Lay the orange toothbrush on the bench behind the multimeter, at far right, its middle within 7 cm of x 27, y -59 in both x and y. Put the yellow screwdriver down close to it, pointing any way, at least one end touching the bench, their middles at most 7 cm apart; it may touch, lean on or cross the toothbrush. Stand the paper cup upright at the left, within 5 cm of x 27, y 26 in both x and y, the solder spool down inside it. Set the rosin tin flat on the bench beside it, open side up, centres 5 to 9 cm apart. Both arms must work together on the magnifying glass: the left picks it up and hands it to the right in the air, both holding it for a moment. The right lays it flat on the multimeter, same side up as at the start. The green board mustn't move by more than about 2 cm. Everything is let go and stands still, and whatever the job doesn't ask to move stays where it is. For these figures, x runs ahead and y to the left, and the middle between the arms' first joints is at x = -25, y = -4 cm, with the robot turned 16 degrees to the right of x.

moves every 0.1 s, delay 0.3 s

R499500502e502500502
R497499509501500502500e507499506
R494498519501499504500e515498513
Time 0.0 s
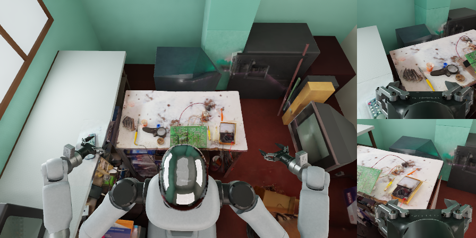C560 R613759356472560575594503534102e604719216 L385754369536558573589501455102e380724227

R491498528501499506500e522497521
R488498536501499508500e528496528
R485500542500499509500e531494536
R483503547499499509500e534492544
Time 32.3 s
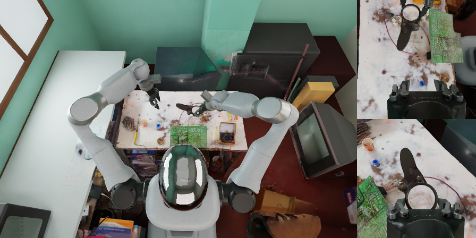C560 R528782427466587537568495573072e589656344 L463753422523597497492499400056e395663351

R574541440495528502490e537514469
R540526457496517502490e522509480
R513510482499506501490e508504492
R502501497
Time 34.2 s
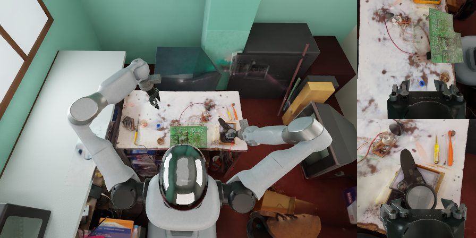C560 R583810399490588546598500522091e614664326 L463753422523597497492499400056e395663351

R501492496
R502483491
R503472487
R503465485
R503460485
R503458485
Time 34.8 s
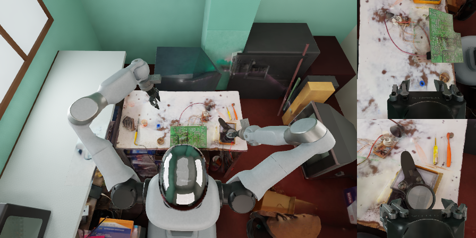C560 R583804397490588546598500522091e614660320 L463753422523597497492499400056e395663351

R502474491
R500491497
R500501497
R500501498
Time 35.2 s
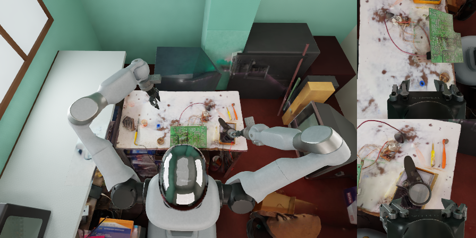C560 R584790392490588546598500522091e614651310 L463753422523597497492499400056e395663351

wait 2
L502502500e501499500
L507508498500499499500e502499501
L515516496501498498500e503499502
L520525493500497497500e504499503
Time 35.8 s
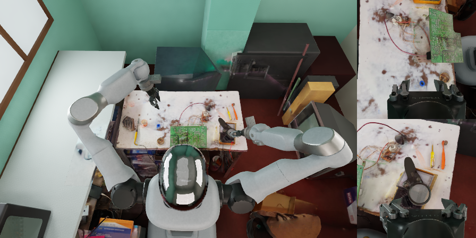C560 R584789392490588546598500522091e613650308 L463753422523597497492499400056e395663351

L523532489500496497500e506499504
L521539487499494497500e506500504
L519544481498492497500e507500505
L514548479498490498500e507500505
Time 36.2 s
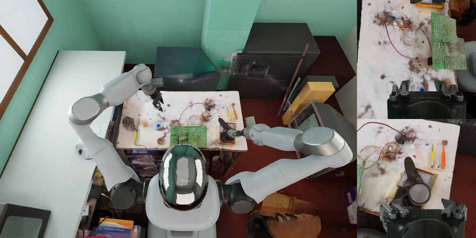C560 R584789392490588546598500522091e613650308 L470762421528596500498501400056e397663352

L508550475498489500500e508500505
L501551471497487502500e508500506
L492551468496486504500e508500505
L484549466496486506500e508500505
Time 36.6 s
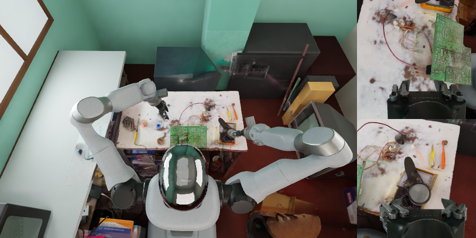C560 R584789392490588546598500522091e613650308 L477780414532595503513499401056e399663354

L478545466496486508500e508500505
L474539465496487508500e507500504
L473533467496489508500e506500503
L474526471497491508500e505500503
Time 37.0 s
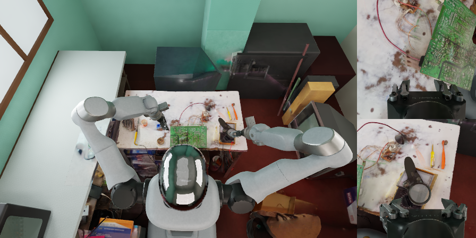C560 R584789392490588546598500522091e613650308 L471798403525597506534497406056e402662355

L480518477498494507500e505500503
L487511484498497504500e503500502
L495505492e502501501
L499502498
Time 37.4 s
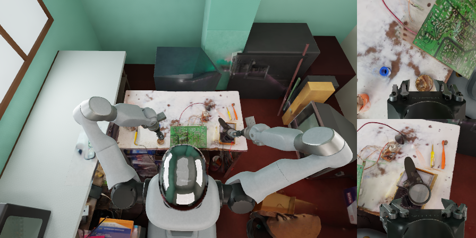C560 R584789392490588546598500522091e613650308 L460809393514599506547499412056e404662356

hold
hold
hold
hold
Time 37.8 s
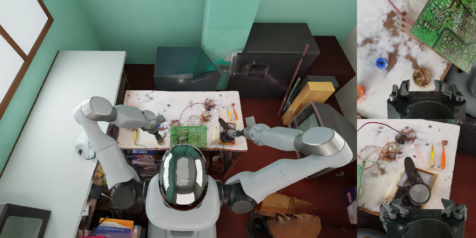C560 R584789392490588546598500522091e613650308 L459810391512599505548499412056e405662357

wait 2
L500506500500500500509
L500512500500500500509
L501510500500500500506e520496508
L501509501e525493508
L499511502
L498510501
L500510501
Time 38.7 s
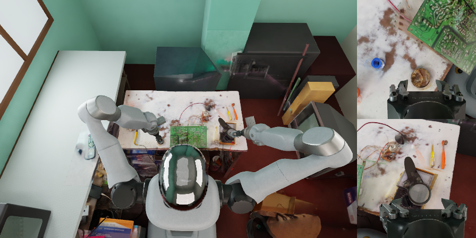C560 R584789392490588546598500522091e613650308 L460814391512599505548499412065e409663359

L501512502e514504508
L501509501e515501506
L499506501
L499505501
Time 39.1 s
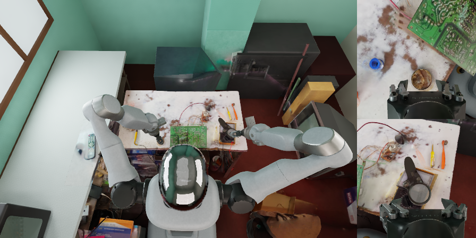C560 R584789392490588546598500522091e613650308 L460818391512599505548499412065e412664361

L499503500500500500475
L499501501500500500475
L499500501500500500482
L499500501500500500491
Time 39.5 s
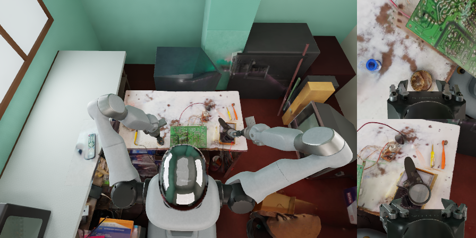C560 R584789392490588546598500522091e613650308 L460821391512599505548498412061e416665363

L499500500500500500491
L499500500500500500491
L494486501
L489471502
L474462507
L461463507e486468472
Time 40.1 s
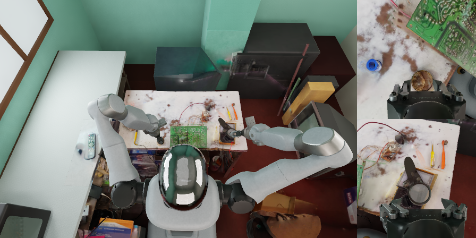C560 R584789392490588546598500522091e613650308 L460820391512599505548498412049e415664362

L453463509e487469470
L455462509
L473477507
L492492504
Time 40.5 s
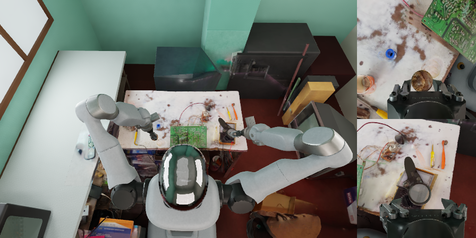C560 R584789392490588546598500522091e613650308 L446804394512599504547498412049e410653352

hold
hold
hold
L493504507501500499490e495505502
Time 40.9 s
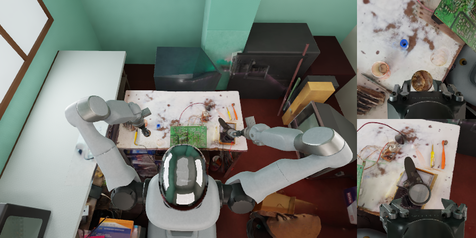C560 R584789392490588546598500522091e613650308 L439798396512599505548499412049e406649347

L468517523502499498490e481520506
L430534532502498498490e467537509
L400545525e460546507
L393544509499498503490e463544502
L420531499498499504490e476531500
L465512501e491513500
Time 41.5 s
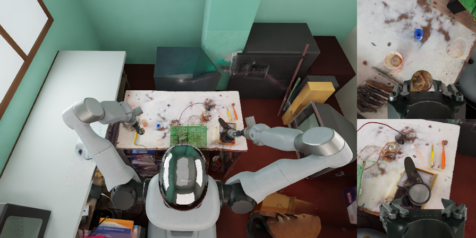C560 R584789392490588546598500522091e613650308 L423807405515599506547499412049e398657349

L493501503
hold
hold
hold
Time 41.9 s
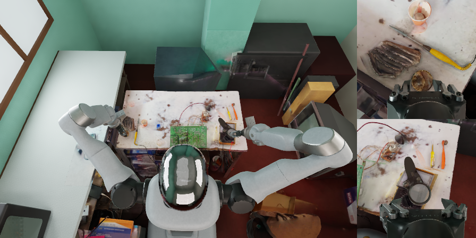C560 R584789392490588546598500522091e613650308 L397818406512599505548499412049e390668350

L500503501
L500506501
L500508500
L500508500
L500505500500500500514
L500502500500500500512
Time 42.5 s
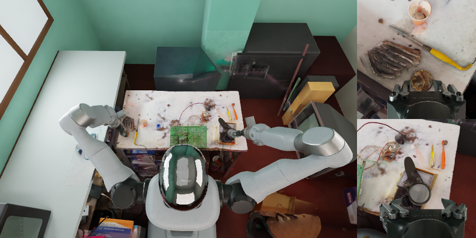C560 R584789392490588546598500522091e613650308 L397819406512599505548499412049e390669351

L500500501500500500509
hold
hold
hold
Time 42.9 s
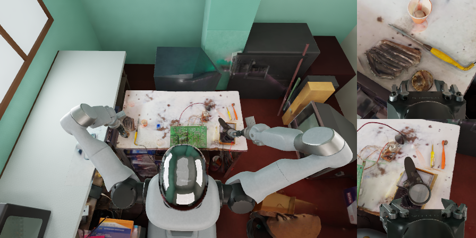C560 R584789392490588546598500522091e613650308 L397820406512599505548499412059e390670351

hold
L501487500
L501474499500499500500
L515466505501495500481
L530466506500492500481
L524479505500496500486
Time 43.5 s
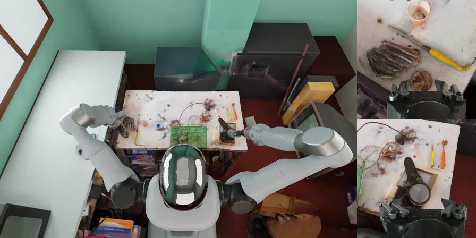C560 R584789392490588546598500522091e613650308 L398817406512599505548498412060e390668350

L508493502
L498501497
L497501498
L498500499
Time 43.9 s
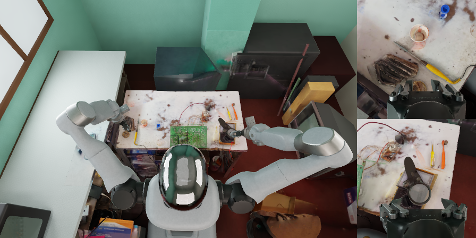C560 R584789392490588546598500522091e613650308 L406807408512599506554499416041e392661347

hold
hold
hold
L509499507501499500500e505500504
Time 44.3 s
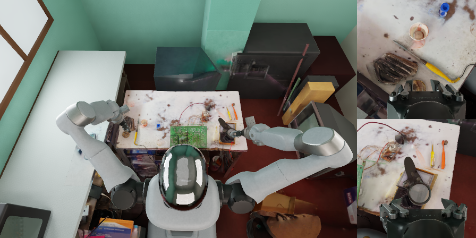C560 R584789392490588546598500522091e613650308 L406807408512599506554499416041e393661348

L533496524502497501500e518499514
L567494539503496501500e536500527
L594495539503496500500e547502532
L603501523500496499500e550506531
L594506505497497499500e544509526
L563506498497499499500e530508517
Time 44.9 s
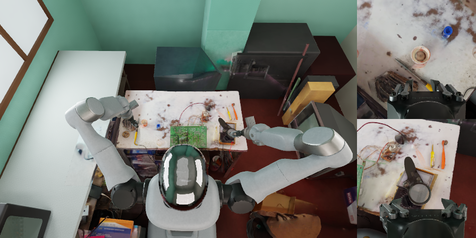C560 R584789392490588546598500522091e613650308 L423805418510599510560502420041e401661353

L527503498e512504507
L505501500
hold
L502500500
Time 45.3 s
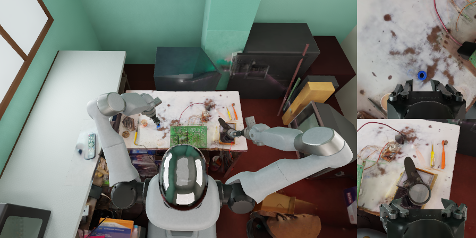C560 R584789392490588546598500522091e613650308 L454807419511599507563499422041e416663362

L502500500
L502501499
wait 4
L501506500
L501512501
L500509501e514502505
L501509502e517500505
L499511503
